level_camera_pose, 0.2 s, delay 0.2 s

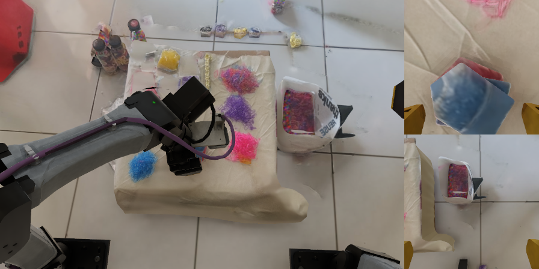R 357 424 194, 3 89 45, 100 0 -6, 93. L -32 672 184, 23 97 3, 16 0 -99, 78. Camera 716, -1 95 31, 100 1 0
R589606298503589545600500494093 L492668296523597503516500401078

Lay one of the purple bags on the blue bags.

L492659298524597509532501405073
